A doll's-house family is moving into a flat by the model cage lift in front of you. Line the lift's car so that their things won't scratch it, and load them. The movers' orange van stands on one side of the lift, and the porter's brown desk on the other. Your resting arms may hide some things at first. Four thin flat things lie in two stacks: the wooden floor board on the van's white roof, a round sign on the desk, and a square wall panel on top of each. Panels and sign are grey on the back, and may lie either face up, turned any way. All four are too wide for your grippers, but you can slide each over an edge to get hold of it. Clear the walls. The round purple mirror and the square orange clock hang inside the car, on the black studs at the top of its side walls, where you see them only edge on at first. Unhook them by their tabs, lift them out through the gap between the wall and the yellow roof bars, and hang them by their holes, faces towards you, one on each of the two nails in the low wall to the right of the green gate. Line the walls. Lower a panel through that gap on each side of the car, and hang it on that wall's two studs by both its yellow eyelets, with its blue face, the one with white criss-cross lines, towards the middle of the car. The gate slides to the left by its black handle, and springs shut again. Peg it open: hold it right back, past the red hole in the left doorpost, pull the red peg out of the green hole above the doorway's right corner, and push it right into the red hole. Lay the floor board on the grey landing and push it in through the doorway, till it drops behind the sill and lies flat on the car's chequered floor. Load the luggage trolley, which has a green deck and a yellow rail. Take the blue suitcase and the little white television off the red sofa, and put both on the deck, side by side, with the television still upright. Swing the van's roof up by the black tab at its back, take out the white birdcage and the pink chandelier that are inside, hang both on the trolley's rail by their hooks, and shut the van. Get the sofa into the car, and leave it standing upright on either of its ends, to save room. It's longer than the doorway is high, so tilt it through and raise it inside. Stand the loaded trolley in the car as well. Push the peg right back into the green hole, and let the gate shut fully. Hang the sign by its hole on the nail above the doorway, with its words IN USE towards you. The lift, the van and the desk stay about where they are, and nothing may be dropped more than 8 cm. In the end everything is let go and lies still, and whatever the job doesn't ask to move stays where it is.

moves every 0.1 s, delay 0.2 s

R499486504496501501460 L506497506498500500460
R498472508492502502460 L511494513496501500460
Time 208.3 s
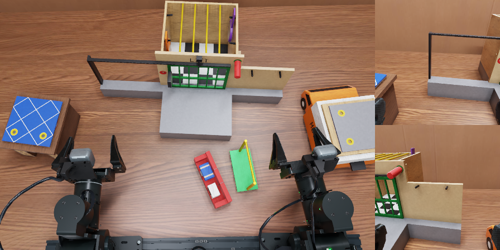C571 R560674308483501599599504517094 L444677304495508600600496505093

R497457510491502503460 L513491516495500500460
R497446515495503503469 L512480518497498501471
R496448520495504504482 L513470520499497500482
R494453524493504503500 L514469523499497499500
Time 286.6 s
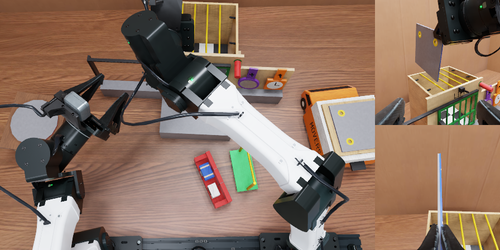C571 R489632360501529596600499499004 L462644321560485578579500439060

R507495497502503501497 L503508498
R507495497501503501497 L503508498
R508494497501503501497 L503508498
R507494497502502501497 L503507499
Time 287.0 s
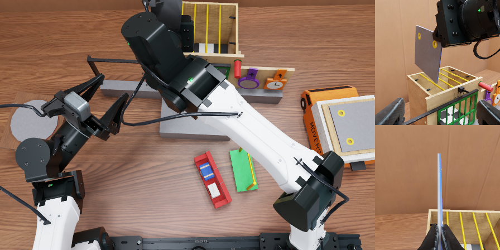C571 R489633360501529596600499499004 L462644321561486578579500439060

R507493497502502501497 L502504499
R507494497502502501497 L501503500
R507494497502502501497 L501503500
R508493497 L501503500
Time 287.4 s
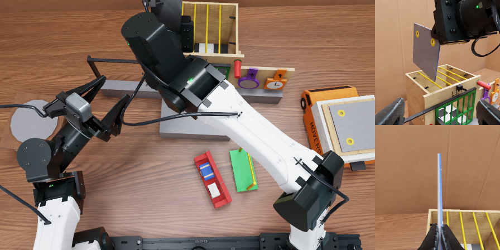C571 R489634360501529596600499499004 L463645320561486578578500438060

R508492497 L501503500
R508492496 L501503500
R508492496 L500503500
R508492496 L500503500
R508491496502502501497 L500503500
R508491496502502501497 L500502500
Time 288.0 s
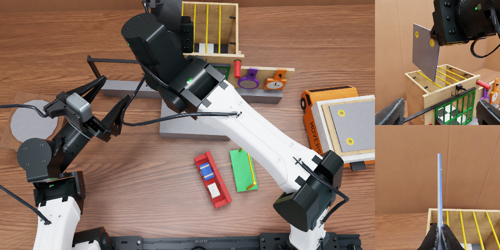C571 R489634361502529596600499499004 L463645320561486578578499438060

R508490496502502501497
R508489496502502501497
R507489496502502501497
R507489497502502501497
R506490497
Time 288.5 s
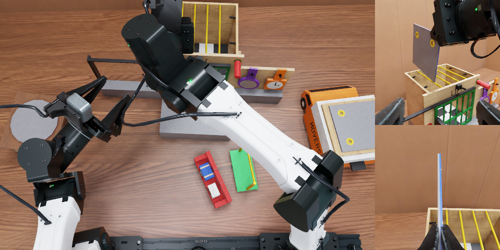C571 R489635360502529596600499498004 L463646320562487578578499438060

R506490497
R505490497
R505490497
R505504500499501502497
R505517502496501502497
R504530505494501502497
R501536507493500502497
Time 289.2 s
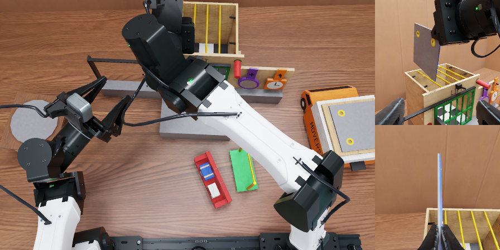C571 R490636361503530595600498497004 L463646320562487578578499438060

R499541508491500502497
R496544509490500502497
R495539508491499502497
R492540508491500500497
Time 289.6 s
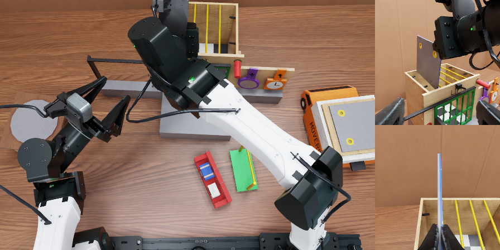C571 R492643362504535593600499496004 L463646320562487578578499438060

R491537506492501500497
R491530506493501500497
R491522506495501502497
R492512506498501503497
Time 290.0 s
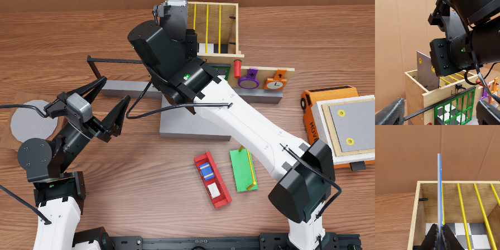C571 R491655364506543590600497495004 L463646320562487578578499438060

R493506505499501503497
R494508505
R495509504
R495511504
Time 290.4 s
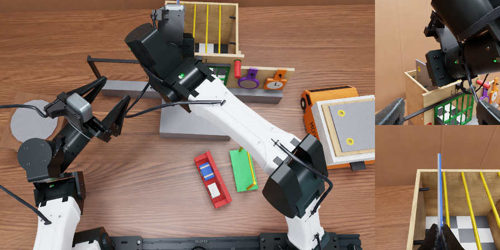C571 R490659364507546588600497494004 L463646320562487578578499438060

R495514504
R496518503
R497523502
R498521501
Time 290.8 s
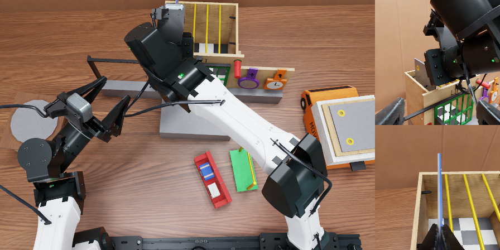C571 R490658365506545589600499494004 L463646320562487578578499438060

R498518501
R497515501
R497514502
R497514502
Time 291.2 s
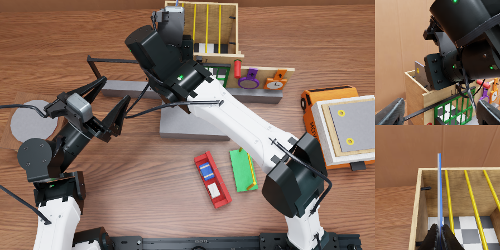C571 R490660365506545589600499494004 L463646320562487578578499438060

R497514502
R497514502
R497514502
R498512501
R499509500
R499504500
hold
